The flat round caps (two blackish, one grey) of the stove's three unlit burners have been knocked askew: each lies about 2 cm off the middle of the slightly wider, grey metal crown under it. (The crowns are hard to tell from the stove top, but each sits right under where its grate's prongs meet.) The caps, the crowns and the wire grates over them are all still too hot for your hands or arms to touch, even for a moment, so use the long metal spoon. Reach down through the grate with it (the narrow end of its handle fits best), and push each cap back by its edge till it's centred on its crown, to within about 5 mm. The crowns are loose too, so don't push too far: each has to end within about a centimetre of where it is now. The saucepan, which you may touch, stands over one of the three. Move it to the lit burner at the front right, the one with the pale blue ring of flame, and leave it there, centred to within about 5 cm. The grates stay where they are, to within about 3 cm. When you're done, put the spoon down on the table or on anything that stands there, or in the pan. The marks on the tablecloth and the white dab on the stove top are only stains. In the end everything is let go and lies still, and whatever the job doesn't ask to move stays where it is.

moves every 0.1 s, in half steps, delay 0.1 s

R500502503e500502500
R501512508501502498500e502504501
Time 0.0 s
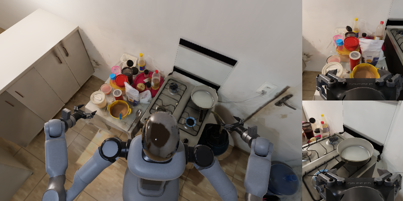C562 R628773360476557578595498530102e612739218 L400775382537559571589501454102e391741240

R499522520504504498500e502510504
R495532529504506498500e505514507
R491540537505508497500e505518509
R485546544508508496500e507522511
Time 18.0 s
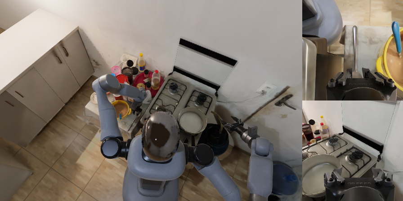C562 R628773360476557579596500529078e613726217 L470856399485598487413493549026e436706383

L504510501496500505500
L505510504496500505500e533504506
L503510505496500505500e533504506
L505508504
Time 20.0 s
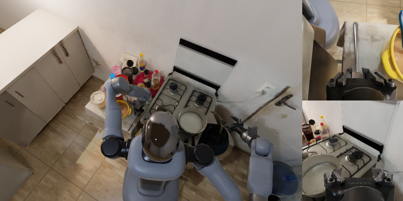C562 R628773360476557579596500529078e613726217 L471864400476595481414488549026e449715386

L498512496
L497514495
L497514495
L498512496
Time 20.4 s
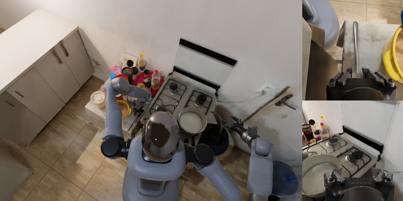C562 R628773360476557579596500529078e613726217 L471866400476595481414488550026e449716386

L498512496
L498510496
L498510496
L500508497
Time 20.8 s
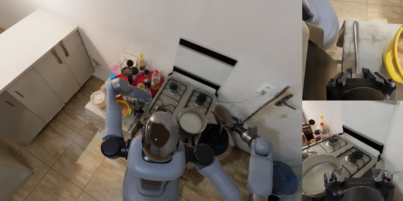C562 R628773360476557579596500529078e613726217 L471868399476595481414488550026e449718386

L500508497
L500508497
L500508497
L501508498
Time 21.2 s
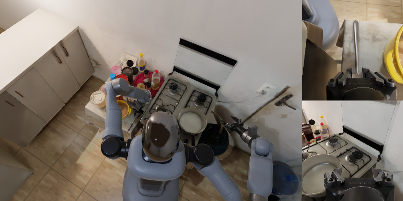C562 R628773360476557579596500529078e613726217 L470869399476595481414488549026e449718386

L501508498
L501508496
L501508496
L502508497
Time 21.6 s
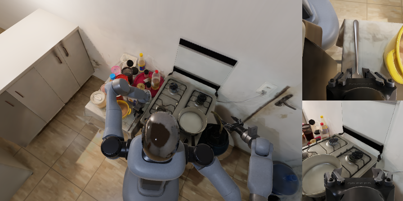C562 R628773360476557579596500529078e613726217 L470870399476595481414488549026e449719386

L502510497
L500500500
hold
hold
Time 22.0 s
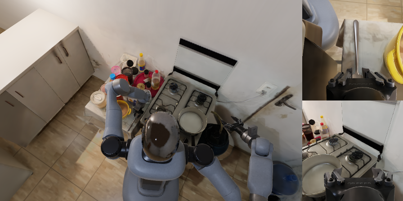C562 R628773360476557579596500529078e613726217 L470870399476595481414488550025e449719386

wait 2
L500502500500500500484
L500502500500500500484
L500502500500500500479
L501502498500500500488
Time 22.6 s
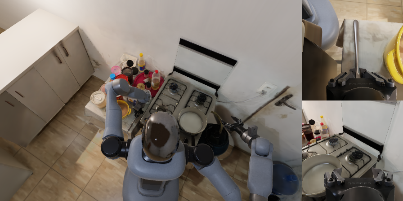C562 R628773360476557579596500529078e613726217 L470870399476595481414488549010e449719386

L501502498500500500492
L501502498500500500492
L501502498500500500492
L500486500500500497493
L502470501502500494493
L503432505514502483493
